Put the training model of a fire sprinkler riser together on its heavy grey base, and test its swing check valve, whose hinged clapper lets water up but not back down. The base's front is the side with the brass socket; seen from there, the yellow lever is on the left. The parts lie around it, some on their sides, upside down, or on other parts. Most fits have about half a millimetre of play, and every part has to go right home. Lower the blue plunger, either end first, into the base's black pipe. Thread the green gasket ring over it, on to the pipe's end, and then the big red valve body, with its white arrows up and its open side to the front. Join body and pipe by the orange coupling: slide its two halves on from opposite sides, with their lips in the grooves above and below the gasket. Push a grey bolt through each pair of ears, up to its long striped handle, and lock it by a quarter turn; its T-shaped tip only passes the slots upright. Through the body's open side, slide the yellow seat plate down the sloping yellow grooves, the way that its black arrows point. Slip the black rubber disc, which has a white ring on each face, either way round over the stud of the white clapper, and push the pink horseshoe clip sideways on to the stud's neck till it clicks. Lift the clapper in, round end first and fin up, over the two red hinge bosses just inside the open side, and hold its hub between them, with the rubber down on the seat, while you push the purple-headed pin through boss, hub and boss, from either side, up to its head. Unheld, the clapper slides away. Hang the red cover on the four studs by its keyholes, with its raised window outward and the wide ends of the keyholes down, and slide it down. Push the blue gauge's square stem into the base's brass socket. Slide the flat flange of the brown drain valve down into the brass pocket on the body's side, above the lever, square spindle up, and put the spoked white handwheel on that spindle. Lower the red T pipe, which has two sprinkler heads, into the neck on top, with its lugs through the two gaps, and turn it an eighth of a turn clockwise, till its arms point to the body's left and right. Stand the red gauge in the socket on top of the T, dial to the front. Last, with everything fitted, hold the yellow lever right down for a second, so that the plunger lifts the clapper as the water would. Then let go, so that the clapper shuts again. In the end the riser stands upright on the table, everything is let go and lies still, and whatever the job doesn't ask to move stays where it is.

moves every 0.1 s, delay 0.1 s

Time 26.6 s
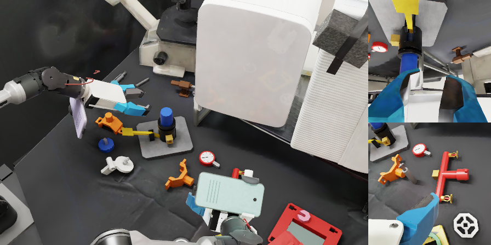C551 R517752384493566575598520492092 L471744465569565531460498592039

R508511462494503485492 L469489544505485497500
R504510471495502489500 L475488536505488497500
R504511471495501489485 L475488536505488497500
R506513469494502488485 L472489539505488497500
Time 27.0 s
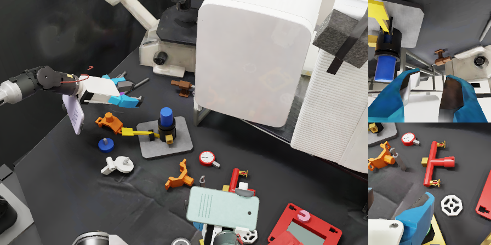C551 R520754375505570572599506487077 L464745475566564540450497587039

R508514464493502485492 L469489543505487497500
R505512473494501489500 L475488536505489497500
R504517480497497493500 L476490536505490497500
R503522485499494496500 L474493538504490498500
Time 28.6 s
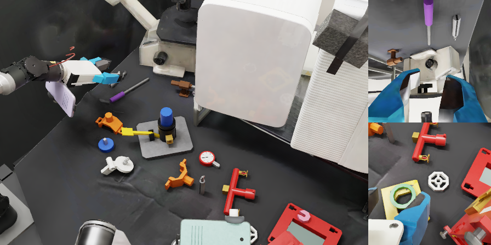C551 R523764362512571569599490493069 L445746502556560557431496573039

L491491513503497499500
L493491511502497499500
L495491509502498499500
L495491509502498499500
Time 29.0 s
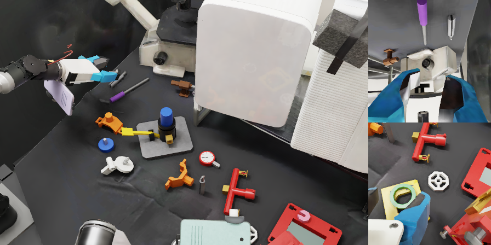C551 R523764362513571569599489493069 L444746503556560557431496572039

L495491509502498499500
L495491509502498499500
L496492507502498499500
L497495505
L498497503
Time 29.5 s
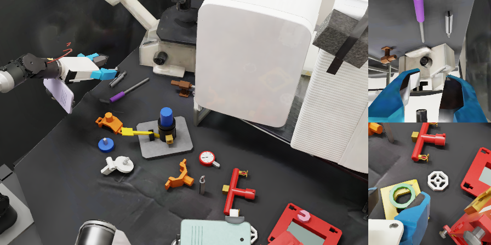C551 R523764362513571569599489493069 L443745505556559558430495572039

L498497503
L499497502
L499498501
hold
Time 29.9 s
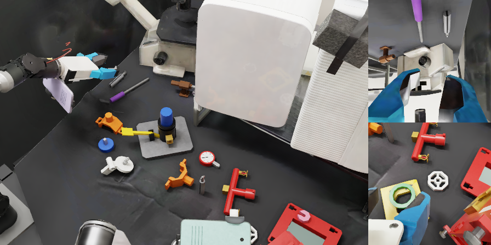C551 R523764362513571569599489493069 L443745505556559559430495571039

hold
hold
hold
R499507505503497503500
R498512509505494505500
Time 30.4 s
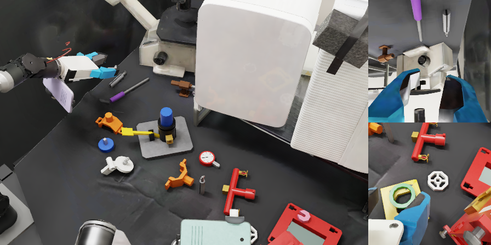C551 R523764363512571570599490493069 L442744505556558559430495571039

R499512509505494505500
R499510508504495504500
R500508508504495503500
R500507507504495502500
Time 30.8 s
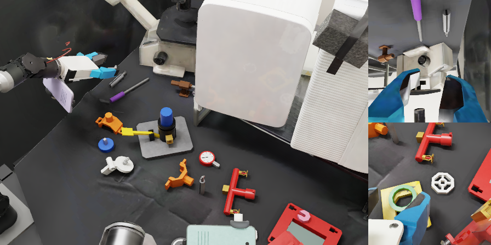C551 R522769365503567574600498498069 L442745505556558559430495571039

R501506507504495501500
R502505506503496501500
R502504506502497500500
R502504506
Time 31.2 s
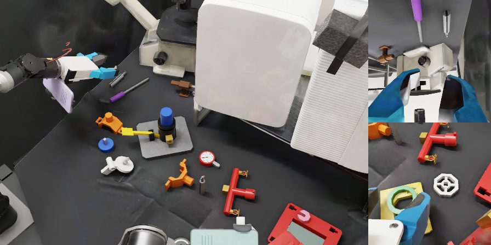C551 R522772367498564577600501502069 L442745505556558559430495571039

R502502505
R501501504
R499500503
R498499502
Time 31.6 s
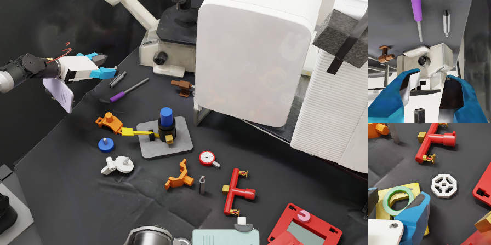C551 R523772367499564577600500502069 L442745505556558559430495571039

R498499502
R498499502
R498499502
R499499501
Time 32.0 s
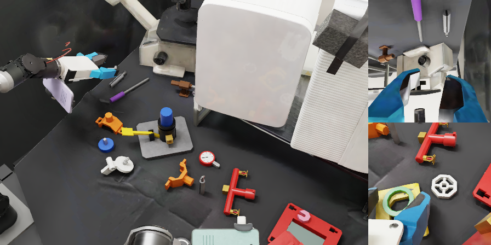C551 R523773368498564577600500502069 L442745505556558559430495571039

hold
hold
R499499501501500500460
R499499501501500500460
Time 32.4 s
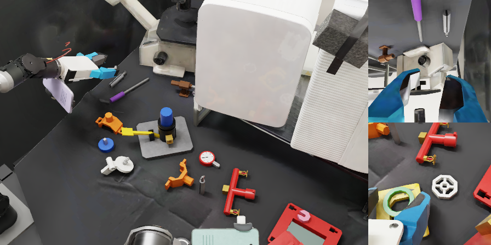C551 R523773368498564577600500503062 L442745505556558559430495571039

R499499500500500500460
R499499500500500501460
R499499500500500501460
R499499500500500500460
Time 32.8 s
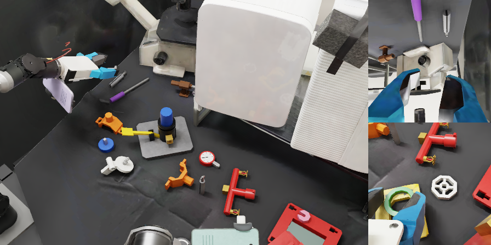C551 R523772368498564577600499503051 L442745505556558559430495571039

R499486500498502499490
R499472500496504497490
R496460508496504496490
R492454515496503495490
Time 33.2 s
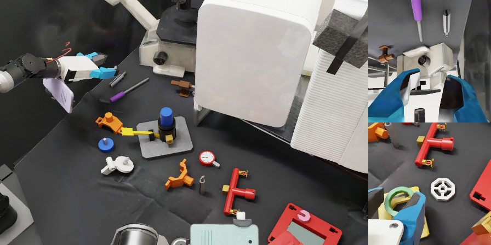C551 R523767368502566575600497500051 L442745505556558559430495571039

R485457529498500498490
R480461539500497500490
R481470541500497501490
R488476538500499499490
